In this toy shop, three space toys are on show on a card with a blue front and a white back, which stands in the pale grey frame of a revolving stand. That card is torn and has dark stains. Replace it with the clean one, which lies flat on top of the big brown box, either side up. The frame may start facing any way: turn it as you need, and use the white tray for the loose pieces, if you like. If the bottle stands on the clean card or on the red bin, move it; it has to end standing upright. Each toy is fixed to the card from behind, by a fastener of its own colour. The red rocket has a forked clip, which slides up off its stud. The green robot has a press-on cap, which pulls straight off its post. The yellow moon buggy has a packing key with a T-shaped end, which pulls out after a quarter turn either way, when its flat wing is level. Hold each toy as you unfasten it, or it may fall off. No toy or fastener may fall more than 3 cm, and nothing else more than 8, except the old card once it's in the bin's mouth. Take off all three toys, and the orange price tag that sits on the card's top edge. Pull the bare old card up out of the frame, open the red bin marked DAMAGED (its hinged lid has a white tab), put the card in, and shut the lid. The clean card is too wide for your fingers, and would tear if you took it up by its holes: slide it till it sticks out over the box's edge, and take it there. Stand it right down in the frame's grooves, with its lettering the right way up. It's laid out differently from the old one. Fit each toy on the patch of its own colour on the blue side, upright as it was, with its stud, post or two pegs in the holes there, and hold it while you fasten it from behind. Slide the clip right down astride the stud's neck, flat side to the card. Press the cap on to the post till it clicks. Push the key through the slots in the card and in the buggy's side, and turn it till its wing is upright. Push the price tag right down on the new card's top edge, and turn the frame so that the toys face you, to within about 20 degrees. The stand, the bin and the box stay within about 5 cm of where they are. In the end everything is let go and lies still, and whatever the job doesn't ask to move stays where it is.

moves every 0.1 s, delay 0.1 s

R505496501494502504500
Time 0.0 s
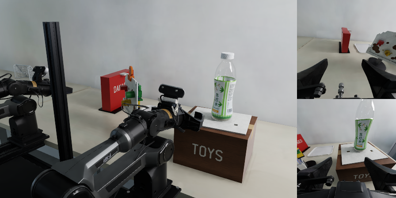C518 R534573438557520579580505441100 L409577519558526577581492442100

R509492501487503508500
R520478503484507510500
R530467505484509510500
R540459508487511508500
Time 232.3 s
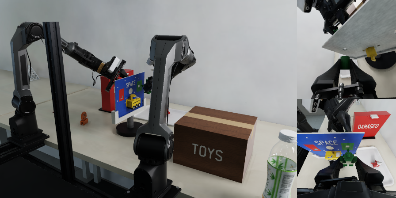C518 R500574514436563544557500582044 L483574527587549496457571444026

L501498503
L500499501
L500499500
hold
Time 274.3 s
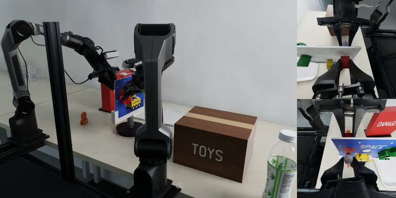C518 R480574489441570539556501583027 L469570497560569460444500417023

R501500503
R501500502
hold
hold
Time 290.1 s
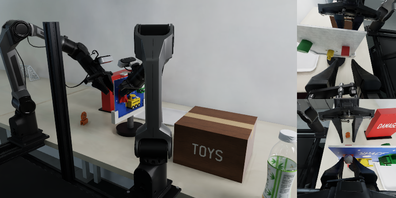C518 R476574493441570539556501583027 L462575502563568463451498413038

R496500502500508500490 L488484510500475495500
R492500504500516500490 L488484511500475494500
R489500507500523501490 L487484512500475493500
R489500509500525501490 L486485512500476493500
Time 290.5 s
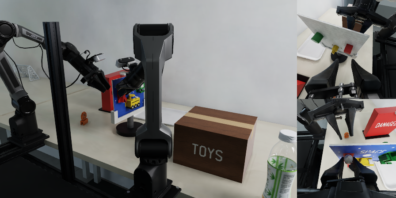C518 R474574493445570545564501577027 L458573504573566483478499402038

R490500510500525501490 L485486512499476492500
R490500511500524501490 L484487512498475492500
R492500511500522501490 L483489512498475491500
R494500510500520501490 L483491512497476491500
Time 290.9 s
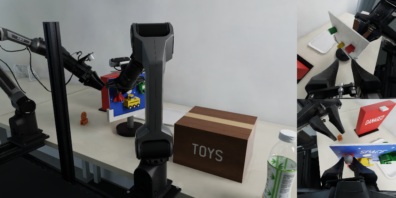C518 R470574496459571557582501558027 L453572507579561502505497400038

R495500509500517501490 L483493512497477491500
R496500509501515500490 L483494511496477490500
R496500509501513500490 L482496511495477490500
R496500510501513501490 L482498510494477490500
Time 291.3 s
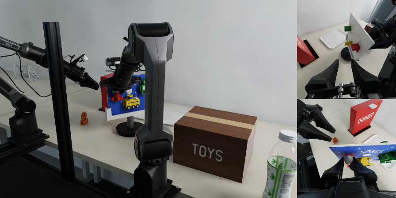C518 R469574497469571563590501543027 L448572510580557518527492404038

R497500511501512501490 L482501510494478490500
R496500512501512501490 L482503510493478490500
R496501512501513500490 L481506510492478491500
R496501513500514500490 L481508510491478491500
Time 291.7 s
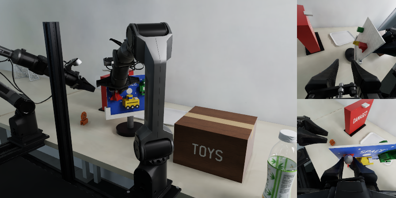C518 R468574498478571567595501530027 L442576513578553533549481415038

R498501514500516500490 L481512510491479492500
R498501514500517500490 L482514510491479493500
R498501516501520500490 L482518509491479494500
R498500517501523500490 L483520509490478495500
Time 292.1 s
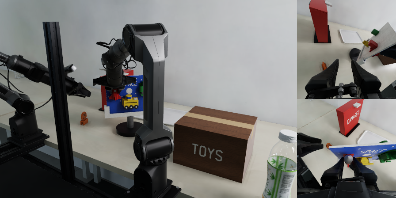C518 R466574502491571570599501511027 L434584515570555546568468434038

R499500518501525500490 L483525510491478498500
R500500519501526499490 L484528510492479502500
R502500519501525499490 L486528509495481506500
R503500517501523499490 L488525507497483507500
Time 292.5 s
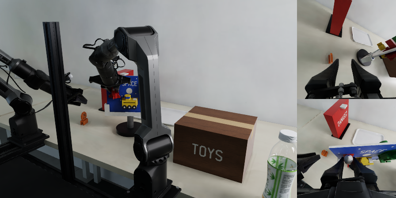C518 R465574506510571569599501484027 L428594518557562555582463457038

R504500514501518499490 L491518506499487505500
R504500513501516499490 L494514506503489506500
R505500512501515498490 L496512505505492506500
R505500512501514498490 L498509504506493506500
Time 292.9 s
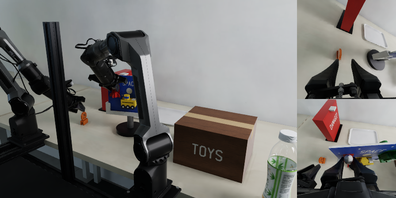C518 R465574509524572566594501465027 L424603519541568561591472470038

R505500510501512498490 L500506504505494504500
R505500508501508498490 L502501503504496501500
R504500506501504498490 L505499503506497501500
R504499506501502498490 L506499503509498502500
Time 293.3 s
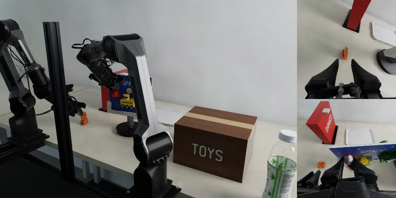C518 R466574511531571563589501455027 L421608519530569566595483474038

R503500505 L506500503511498503500
R503500506 L507499503509498502500
R502500505 L508498502513500502500
R503500504 L508497501517502504500
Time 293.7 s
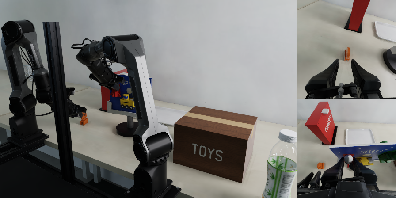C518 R466574512532571562589500454027 L420610520523564573596494474038

R503500502 L509495501513501501500
R502500501 L510494501507500497500
R502500501 L509495500502500496500
L509496499501500496500
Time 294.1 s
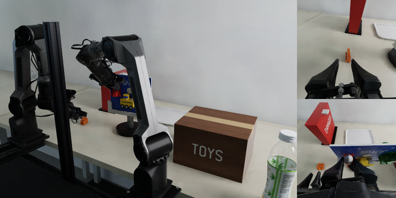C518 R466574512533571563589500453027 L420610521521556580596503473038

L509496499501501496500
L509496499500501496500
L507497499500500497500
L505498499
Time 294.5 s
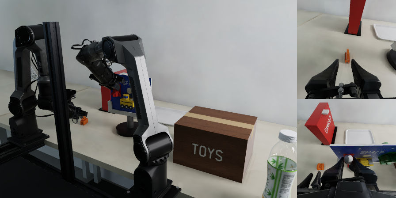C518 R466574512533570563589500453027 L421609521522555581596502473038

L503498500
hold
hold
hold
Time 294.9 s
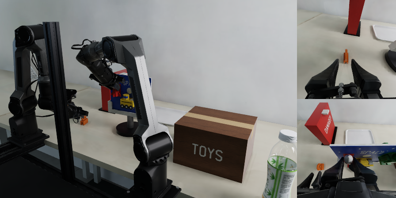C518 R466574512533570563589500453027 L422609521522555581596501473038

hold
hold
hold
L504504507500501500496
L507507513
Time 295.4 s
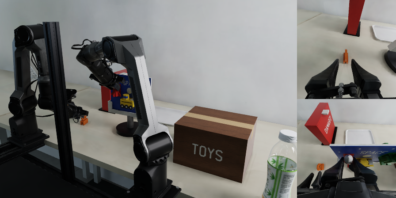C518 R466574512533570563589500453027 L422609521523555581596500473037

L508509515
L507509513
L505509511
L503508509
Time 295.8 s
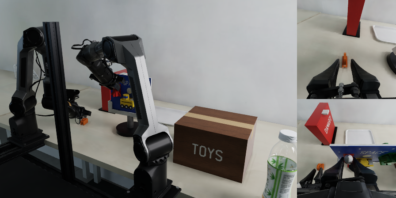C518 R466574512533570563589500453027 L425611525523554581596500472035

L502508508
L502508507
L502508507
L502507507
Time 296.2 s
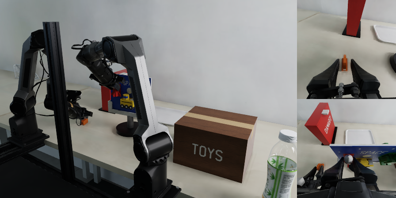C518 R466574512533570563589500453027 L425613528524554580596500472035

L501506505
L500504503
L500503501
L499503501
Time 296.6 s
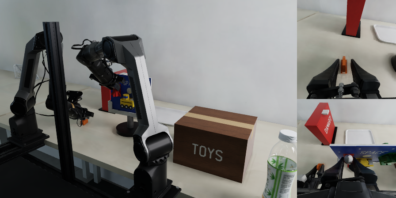C518 R466574512533570563589500453027 L426614529524554580596500471035

L499503500
L498503500
L499502500
hold
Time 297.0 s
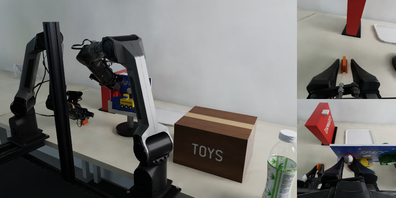C518 R466574512533570563589500453027 L426614530524555580596500472035

hold
hold
R499500500500500500516 L500501500500500500465
R498499500500500500516 L500500500500500500465
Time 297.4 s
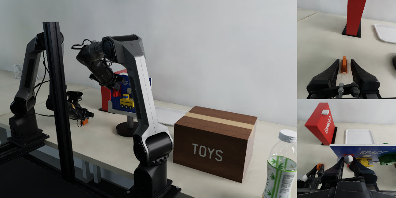C518 R466574512533570563588500453028 L426614530523555580596500472027

R498499500500500500513 L500500500500500500481
R495499499 L500500500500500500495
R491482491 L500484500500500499495
R488465483 L500468500499500499495
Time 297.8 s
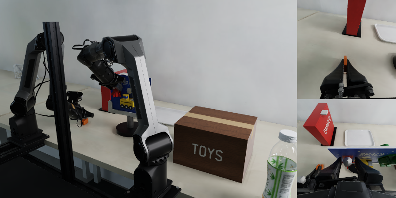C518 R467574513534570563588500453042 L426614530524555580596500472007

R487459480497494502500 L499463501496500493495
R487460478494488504500 L497466500492499487495
R490470479491482505500 L499467500490500481495
R494477480489480505500 L499465499491502480495
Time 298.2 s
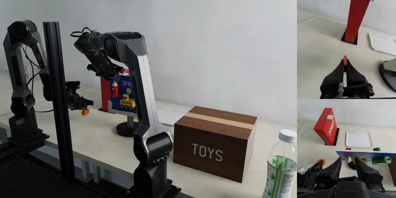C518 R465562509529572563591499459042 L427601531530554579595486474007

R499483481490479505500 L500464498494504481495
R501487481491480504500 L504462497497507483495
R499490485494483504500 L505470496499507487495
R500495486495484504500 L509468495501509489495
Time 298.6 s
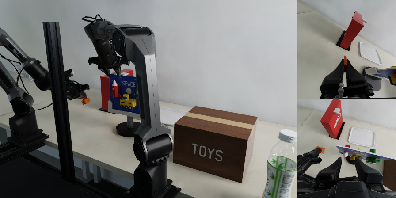C518 R467557504514580558597499477042 L427588532543550575589462475007

R502497485495484504500 L514463495503510490495
R504497484495484504500 L517457495504512489495
R500497488497488504500 L514468495503509493495
R503498487498488504500 L516469493504511495495
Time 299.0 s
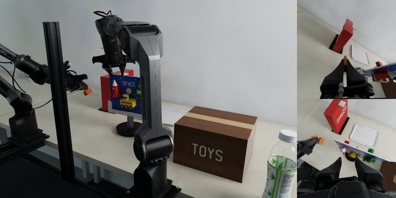C518 R470556500504585553600500492042 L431577531554542573581452467007

R508499485498486504500 L519466492505513497495
R513499482498485505500 L522460491506515496495
R507498486499488504500 L518469491505513498495
R511499484500489505500 L520470489506514500495
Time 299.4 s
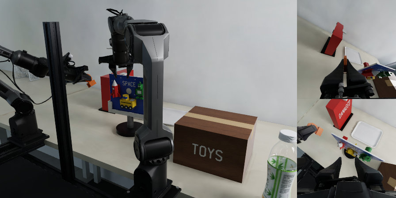C518 R476557495495587549600503504042 L436567530564536568575450456007

R517501481501489506500 L524468488507516501495
R521501480501489506500 L525466488507516501495
R523501480503491506500 L525469487507517502495
R525501480505493506500 L524474486507517504494
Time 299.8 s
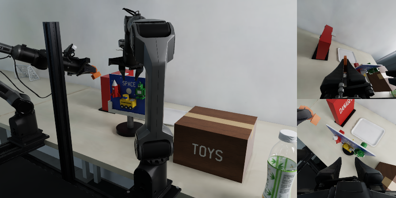C518 R483558490488587547599507512042 L442558528572532562568453445007

R527501480506494506500 L525477486507518505495
R515499487506496505500 L518486489505513504495
R516497488507498505500 L518488489505513504495
R522497486509501505500 L519488489505514504495
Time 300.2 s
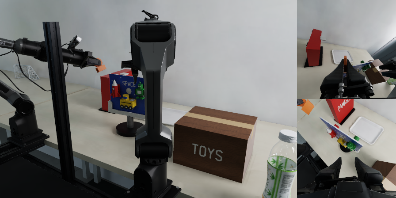C518 R495559483481585549598511517042 L449549525580530551559461430007

R529498482510502504500 L523484487505516504495
R518498488508501503500 L517488488504513503495
R518496489510502502500 L517490488503513503495
R523495488512504502500 L519489487505514504495
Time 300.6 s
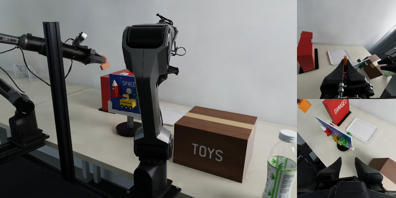C518 R504560478480581555598513515042 L455546523585531542552466421007

R530495484514507501500 L522488486506516505495
R519495490510504501500 L516491488504513504495
R519494490511505499500 L516492487504514504495
R525493488514507497500 L519492486505517505494
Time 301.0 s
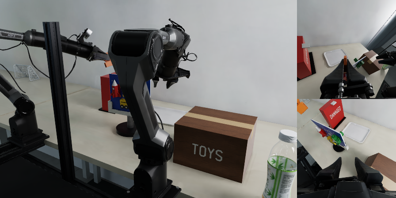C518 R514559472484575564599512510042 L461543520588533533543472414007

R524493488514507497500 L519491486506516505494
R523492490516506494500 L521492484507519506494
R522491491518505491500 L523492483508522506494
R514492495514503493500 L524494481508525507495
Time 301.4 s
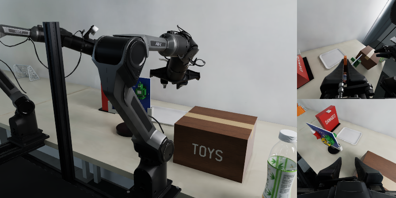C518 R522559468492568573600508504042 L466541518590536523532478408007

R505493500509501496500 L523495480508526507495
R500494502505500499500 L521497481508526506495
R498495502504500500500 L519499482508526506495
R497496503503500501500 L516501483508526506495
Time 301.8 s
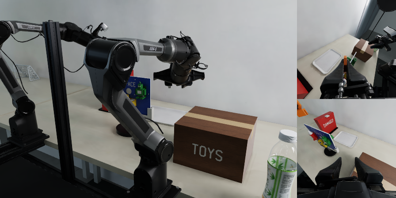C518 R526558467498561580600501502042 L475539514590543500505489401007

R496497503503500501500 L513502484507526506495
R497497502 L510504485507526505495
R498498501 L507506486506527505495
R499499501 L503507488505522503494
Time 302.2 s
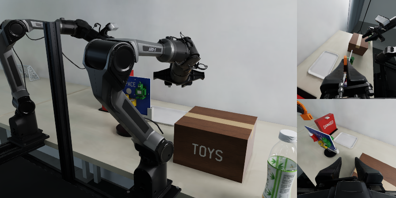C518 R526557467498559581600502501042 L480541511585549481480496402007

L500508490503516502495
L498507491502512501495
L498506493501510501494
L498506493501509501495
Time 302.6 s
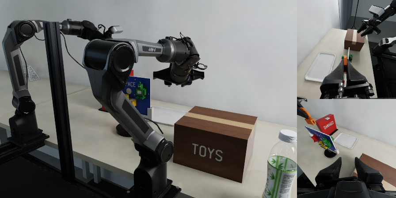C518 R526557467498558581600501501042 L481544510580553470466499406007

L498505493501509500494
L498502493501507500495
L498499494500505499495
L498496494499504499495
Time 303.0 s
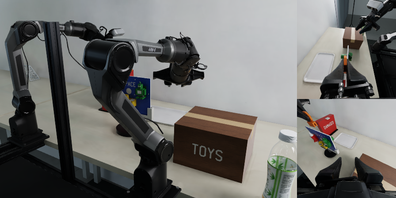C518 R526557467498558581600501501042 L481547510577554467461500408007

L498496494499504499495
L498496494499504499495
L498496493499503499494
L499496494
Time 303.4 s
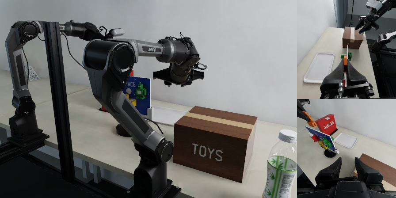C518 R526557467498558581600501501042 L481547509577554466459500409007

L499497496
L500497497
L500498498
hold
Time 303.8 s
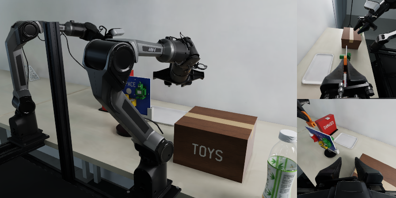C518 R526557467498558581600501501042 L481547509576554464458499409007

hold
L502501498501501500495
L503503496
L504505496
L506506495501501501495
L506508496
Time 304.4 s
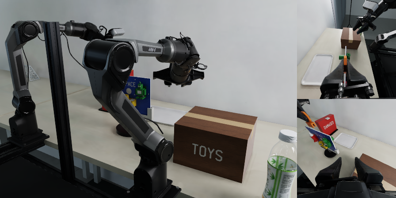C518 R526557467498558581600501501042 L481547507576554463456500410007

L506509497500501501494
L505509500
L504508502
L504506502
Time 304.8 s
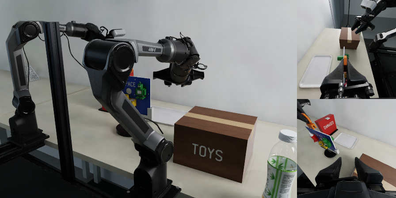C518 R526557467498558581600501501042 L482547505575554461454500411007

L503505502
L503505502
L503505502
L502504502
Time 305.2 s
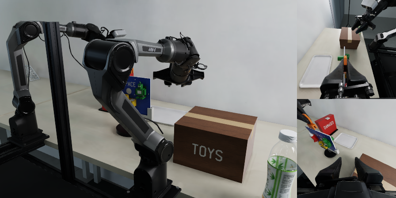C518 R526557467498558581600501501042 L482548506575554462455500411007

L500502501
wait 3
L500502500
L500503500
L500504500
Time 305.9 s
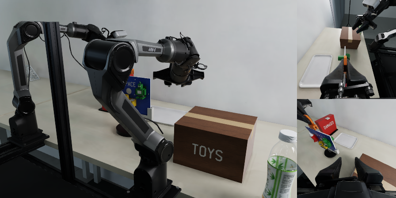C518 R526557467498558581600501501042 L483549506575554462455500411007

L500505500
L500505500
L500505500
L501507500
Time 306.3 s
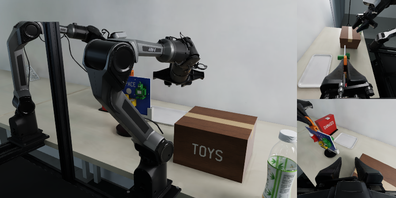C518 R526557467498558581600501501042 L483551506575554462455499411007

L501508501
L501506501
L500506500
L500507500
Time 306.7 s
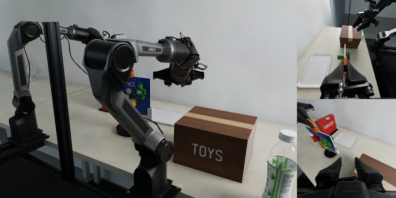C518 R526557467498558581600501501042 L483553506575554462455499411007

L500506500
L501507500
L501507500
L501507500
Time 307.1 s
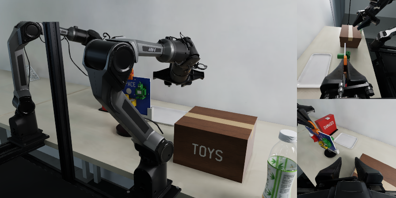C518 R526557467498558581600501501042 L483555506575554462455499410007

L500504500
L500504500
L500504500
L500504500
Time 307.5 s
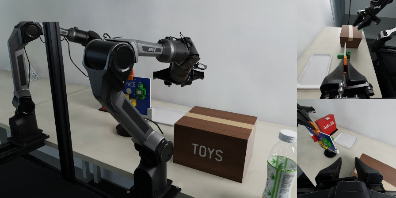C518 R526557467498558581600501501042 L483555506576554462455500410007

L499504500
L499504500
L500503500
L499503500
L499503500
L500503500
L500503500
L500502500
L500502500
L500502500
L500502500
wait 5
L500500500
hold
hold
hold
L500498500500500500516
L499496500500500500516
L499496500500500500511
L500490500
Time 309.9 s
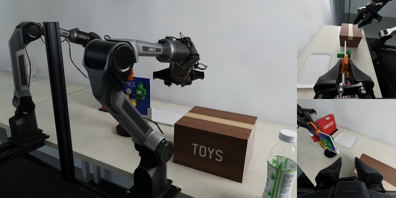C518 R526557467498558581600501501042 L483557506574555462455499411020

L493470504501497497500
L485453508501494497500
L477445511503490495500
L470441514506486493500
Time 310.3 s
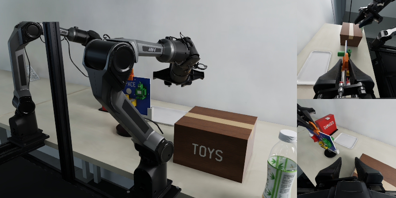C518 R526557467498558581600501501042 L481555508574557464459497409021

L465459516505482494500
L461477517503480496500
L468488514501483498500
L469494516501483498500
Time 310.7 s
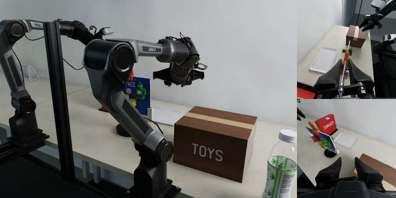C518 R526557467498558581600501501042 L470546513580556479475500403021

L467496517501482498500
L469496515502484498500
L468498515502483498500
L465499516501481498500
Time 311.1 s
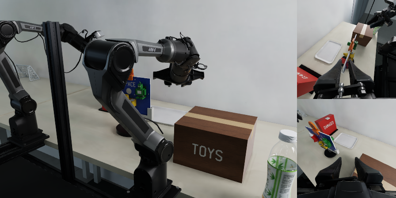C518 R526557467498558581600501501042 L461550517581558491490498401021

L469498514501483498500
L470498514502483498500
L472497513503484497500
L474497512503485497500
